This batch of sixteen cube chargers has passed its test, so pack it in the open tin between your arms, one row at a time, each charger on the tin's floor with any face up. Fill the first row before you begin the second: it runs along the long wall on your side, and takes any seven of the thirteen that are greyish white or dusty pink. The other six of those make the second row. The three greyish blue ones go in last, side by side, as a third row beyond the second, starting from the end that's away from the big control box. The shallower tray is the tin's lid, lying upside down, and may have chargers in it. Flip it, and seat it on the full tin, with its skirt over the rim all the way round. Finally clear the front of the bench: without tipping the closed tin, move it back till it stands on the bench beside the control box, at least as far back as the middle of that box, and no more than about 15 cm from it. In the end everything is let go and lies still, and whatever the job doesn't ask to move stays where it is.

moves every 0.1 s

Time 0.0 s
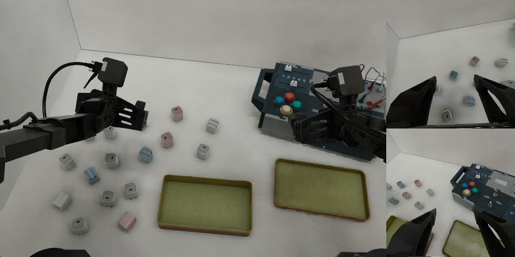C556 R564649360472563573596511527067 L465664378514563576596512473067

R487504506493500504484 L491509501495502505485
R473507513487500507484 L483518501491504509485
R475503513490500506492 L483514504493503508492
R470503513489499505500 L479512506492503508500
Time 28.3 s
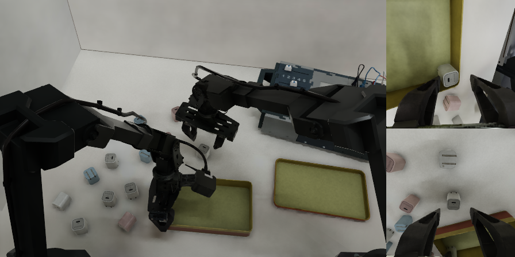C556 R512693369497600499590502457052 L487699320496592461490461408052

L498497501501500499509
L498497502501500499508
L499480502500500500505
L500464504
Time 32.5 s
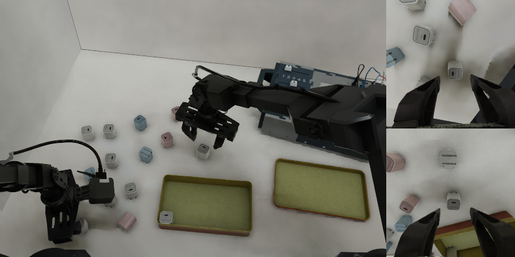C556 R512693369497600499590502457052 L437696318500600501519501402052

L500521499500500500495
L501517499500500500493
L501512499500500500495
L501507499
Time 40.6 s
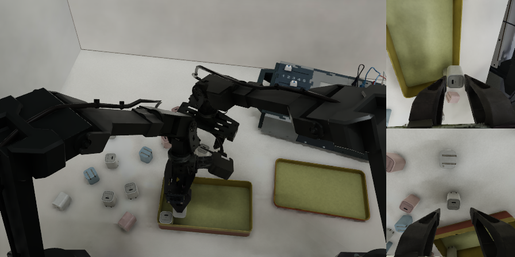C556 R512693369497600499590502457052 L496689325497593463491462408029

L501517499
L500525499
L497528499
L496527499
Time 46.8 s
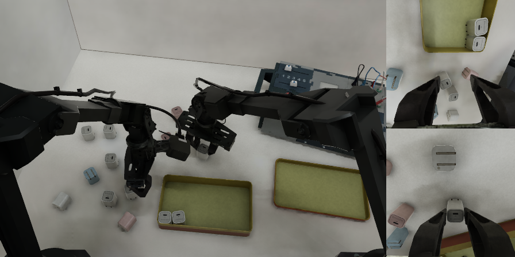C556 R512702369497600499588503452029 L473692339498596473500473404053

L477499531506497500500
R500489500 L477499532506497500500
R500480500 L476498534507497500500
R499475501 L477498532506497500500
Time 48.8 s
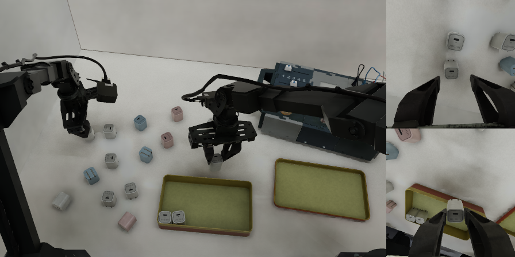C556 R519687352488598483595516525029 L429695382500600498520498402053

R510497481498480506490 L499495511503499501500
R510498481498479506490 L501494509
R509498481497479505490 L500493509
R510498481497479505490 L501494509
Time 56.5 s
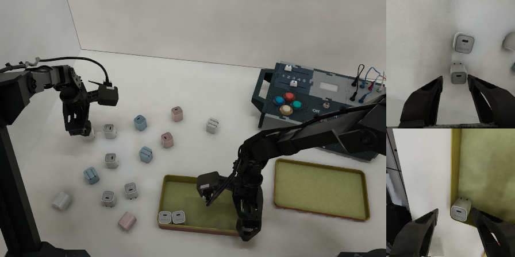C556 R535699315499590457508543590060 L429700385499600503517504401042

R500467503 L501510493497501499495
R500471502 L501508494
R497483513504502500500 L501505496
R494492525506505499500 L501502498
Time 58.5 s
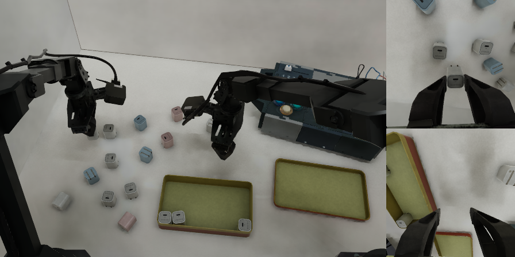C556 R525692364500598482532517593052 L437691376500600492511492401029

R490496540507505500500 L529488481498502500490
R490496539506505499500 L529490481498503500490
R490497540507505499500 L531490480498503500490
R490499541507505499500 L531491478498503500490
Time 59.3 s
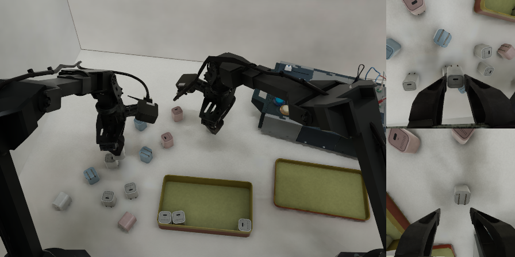C556 R522696386502600492543506590052 L457689361499598483505483402029

R494493519506503500500 L531494479498503500490
R494491512504502501500 L531494477497503499490
R495490508503501501500 L529494479498502499490
R495489507503501501500 L530495479498502499490
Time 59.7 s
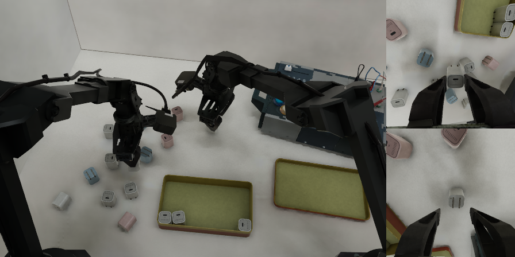C556 R521696388503600494544504589052 L468689353499598478502478402029

R496490507503501501500 L532495477497503500490
R495490507503501502500 L530495478497503500490
R496492505 L531495478497503499490
R497493504 L532495477497502499490
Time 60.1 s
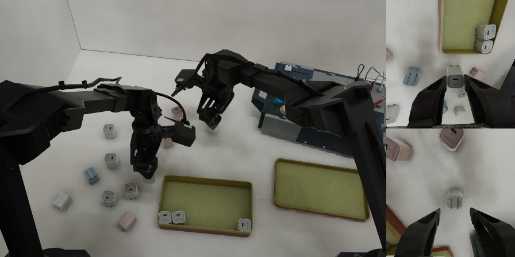C556 R521696389502600495545503589052 L478688344498596474499474404029

R497493503 L530495478497502499490
R498494502 L531495477497503499490
R499496501 L531496476497503499490
R499496502 L529497477497503499490
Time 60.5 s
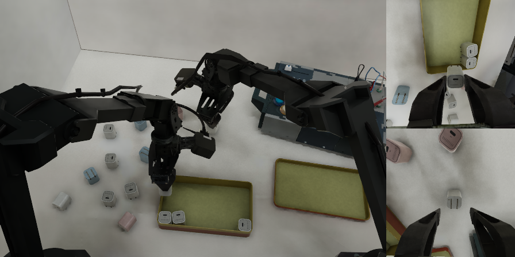C556 R520695390502600496545503589052 L489688336498595470495470405029

R500496501 L529498478497503499490
R499497501 L526500480497502500490
R500498500 L524501483497502500490
L522501487497502500490
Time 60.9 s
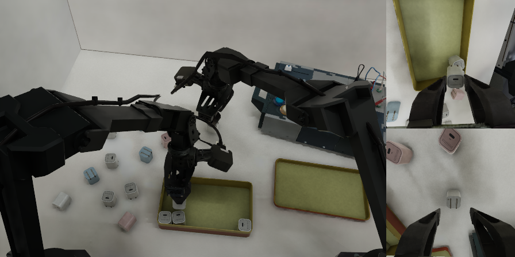C556 R520694390501600497545502589052 L496688329496594466492466406029

L516500492
L514499494
L513499496499500499490
L513500496499501499490
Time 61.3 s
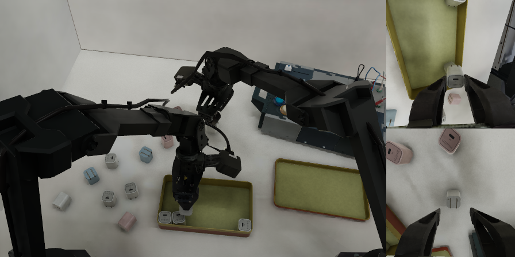C556 R520694390501600497545502589052 L500689326496593464492464407029

L512499497499501499490
L511499497499501499490
L511499497499501499490
L511499497499501499490
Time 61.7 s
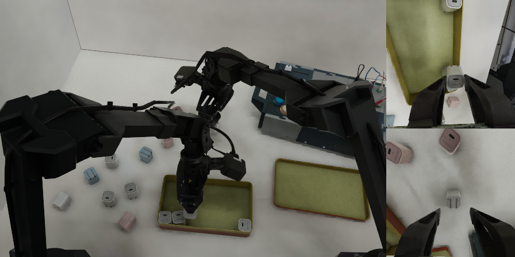C556 R520694390501600497545502589052 L502689324496593462490462408029

L509499498
L507499500
L506499502
L505498503
L505498502
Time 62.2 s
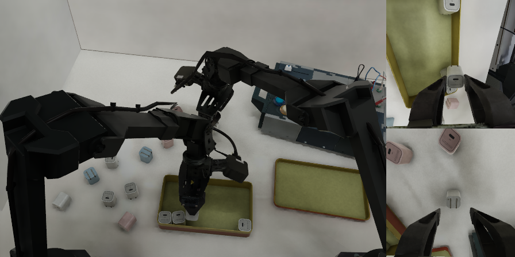C556 R520694390501600497545502589052 L503689323496592462490462408029

L505498502
L504499501
L503499501
hold
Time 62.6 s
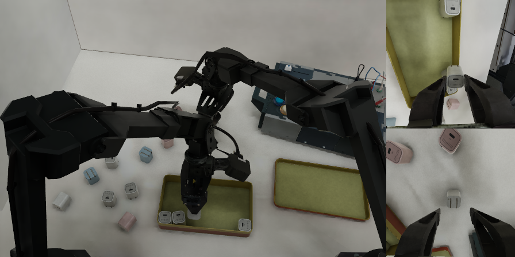C556 R520694390501600497545503589052 L504689324496592462489462408029

hold
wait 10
L499505499
L499508498
L499516499
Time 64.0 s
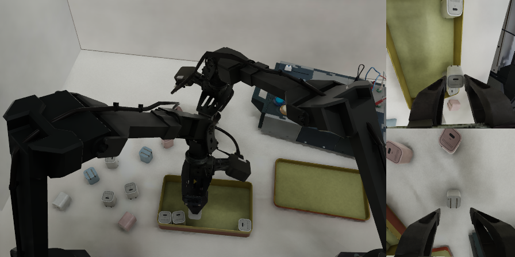C556 R520694390501600497545503589052 L505690324497593463490462408029

L498523498
L496525498
L494524499
L487516499
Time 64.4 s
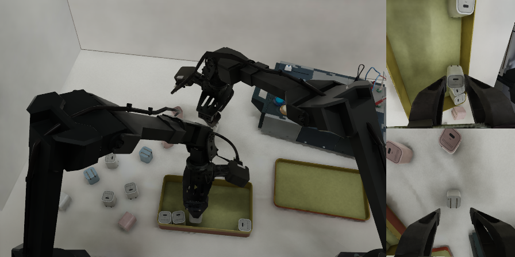C556 R520694390501600497545503589052 L505698325497593463489463408029

L479511500
L483506498
L489503498
R496506500 L494502497
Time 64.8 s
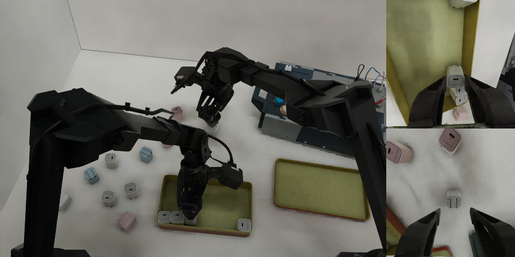C556 R520694390501600497545503589052 L502700325497593463489463408029

R492511499500502500500 L494502497
R494520500 L494502497
R495526500 L495502497
R496523500500500499492 L495503497
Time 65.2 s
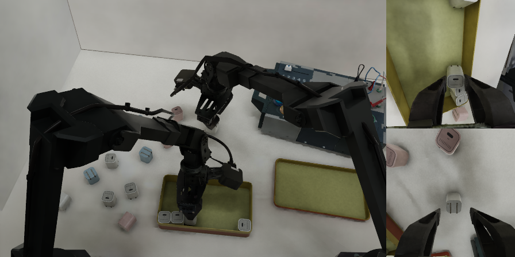C556 R520698390501600497547502588050 L502700324497593463489463408029

R497519500500500499492 L495503497
R497513499500500500493 L495502497498500501514
R496510499 L496502496498500501512
R497509498 L498497495499500501508
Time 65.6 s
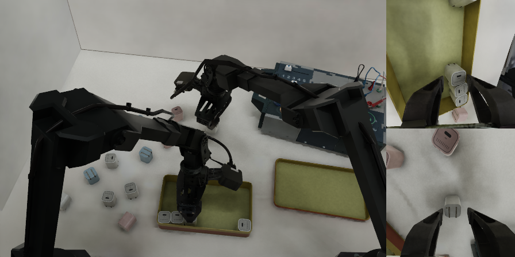C556 R520700391501600498547501588042 L502700324496592462490462408040

R497508498 L500492493
R497508497499499499495 L500493487500501500507
R498508497499499499495 L499494483500501500507
R497506498499499500494 L497496483500500500511
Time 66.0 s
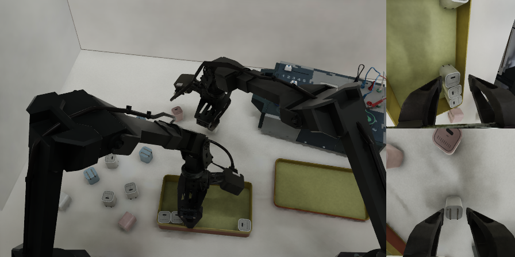C556 R519702390502600497547502588037 L502699320496592461489461408047

R497503499 L495497486500500500507
R499501500500500500478 L494498493
R499501500500500500480 L495497498
R499499500500500500486 L495497500500500500509
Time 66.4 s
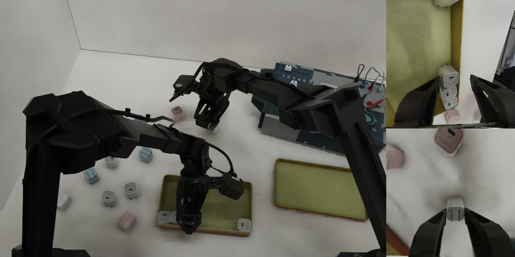C556 R519702390501600497547502588029 L502699318495592461490461409054

R499498500500500500486 L496496501501500499509
R500486500500500500486 L497480502501500499505
R500474500 L497464502
R500462497498498501490 L485471504503502499500
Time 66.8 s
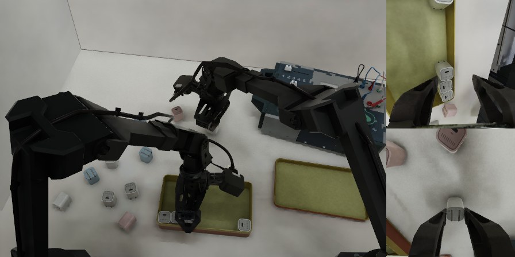C556 R519700389503600494547504588029 L501693318496592462488462408061

R499452494497495503490 L474485507505503498500
R500460486496494504490 L462496508506503499496
R502470480496494503490 L456500509506503499500
R504481477496496502490 L460501507505503499500
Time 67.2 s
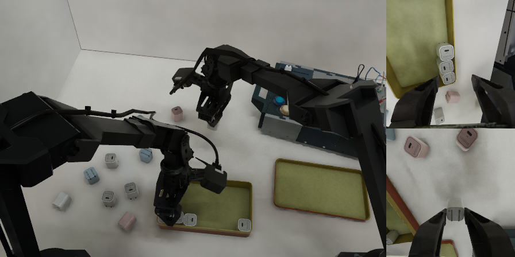C556 R519690384500599489541510591029 L490691321496595468483468407058

R505487471496496502490 L459501507505503499500
R504489464496495502490 L457500507505503499500
R505490466496495502490 L460500506505503499500
R504491465496494502490 L459500505505502499500
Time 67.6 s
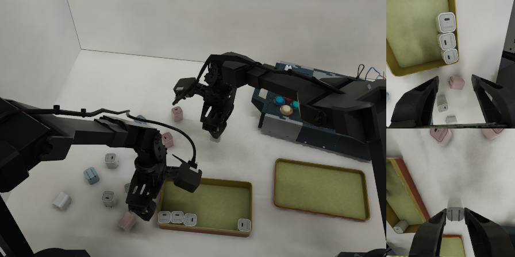C556 R521688373500599483536516592029 L478691324496597475478475406058

R506493462495494502490 L458500505505503499500
R505494465496495502490 L460501504504502500500
R506495464496495502490 L459501504504502500500
R506496462495495502490 L457501504504503499500
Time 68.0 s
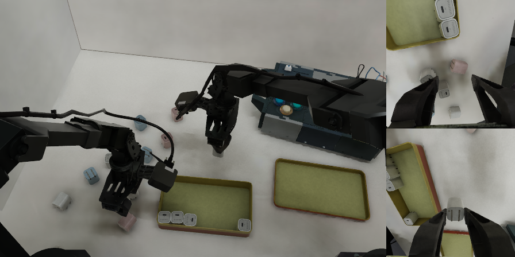C556 R522688361499598478530521593029 L465691327497598481473481406058

R506496464495496502490 L460501503504503499500
R506496463495496502490 L459501503504502500500
R507497461495495502490 L458501503504503500500
R507497464495495502490 L461501501504503500500
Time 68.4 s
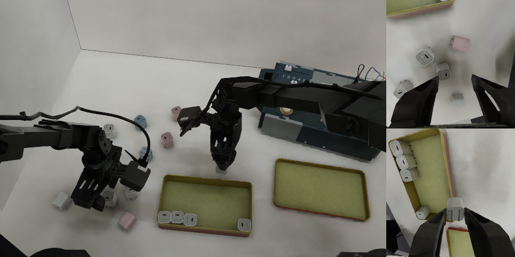C556 R524687349498596473524527593029 L452691330497599487469487406058

R507499463495495502490 L460502501504502500500
R507500461494495502490 L459503502504503499500
R507500463495495501490 L462503501503502499500
R507501464495495501490 L464505500503501499500
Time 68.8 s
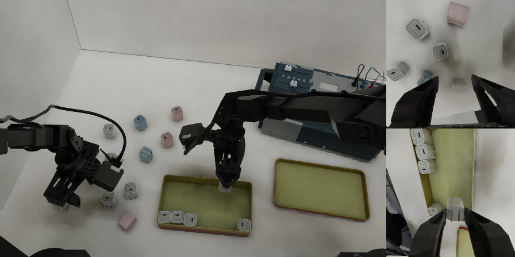C556 R525687337498594467518533593029 L439691333498600493464493407058

R507502466495496501490 L467506499503502499500
R507503470495496501490 L470507499
R507503474496497501490 L475507497501500500500
R506502481497498500490 L483506496
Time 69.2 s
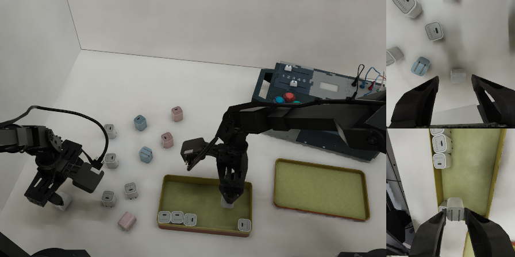C556 R526688329498593463514537592029 L430692335499600497462497408058

R505501484497498500490 L486505497501501499500
R505502485497497500490 L488505497
R506502485497497501490 L488505497501500499500
R506501486497498501490 L489505497
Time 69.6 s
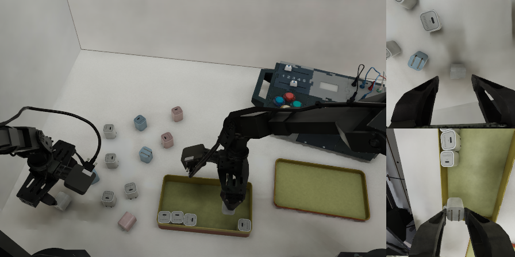C556 R527688325498592461511539592029 L426693335499600500460500408058

R505501487496498500490 L489505497500500499500
R506502487496498500490 L490505496500500499500
R506502486497497500490 L490504498501500500500
R506502488497498499490 L493503498
